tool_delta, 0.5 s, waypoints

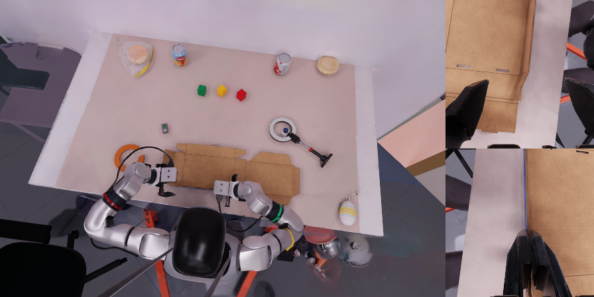R 2 1018 219, -63 76 17, 10 -14 99, 3. L -168 979 237, 57 82 0, 2 -1 -100, 83. Camera 1057, 1 93 36, 100 -2 0

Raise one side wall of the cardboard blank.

R487494489525502492497 L502498497501500500501
